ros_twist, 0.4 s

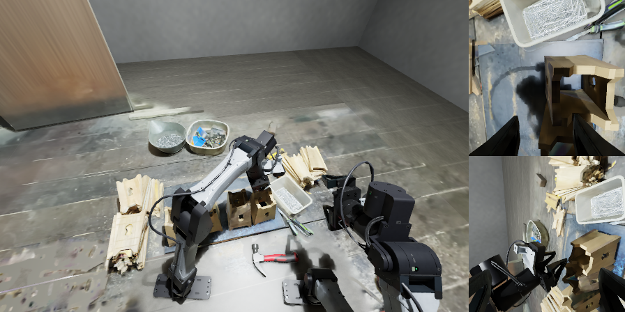R 186 -203 379, 84 16 -51, -48 -21 -85, 97. L 322 -36 219, 17 -25 -95, -95 -29 -9, 51. Camera -121 55 862, 67 1 -75, 4 -100 2

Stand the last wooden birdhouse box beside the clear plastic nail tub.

right_twist: {linear: {x: 0.000, y: 0.000, z: 0.000}, angular: {x: 0.00, y: 0.00, z: 0.00}}
right_gripper: {position: 0.098}
left_twist: {linear: {x: 0.022, y: 0.067, z: 0.036}, angular: {x: -0.03, y: 0.00, z: 0.23}}
left_gripper: {position: 0.052}
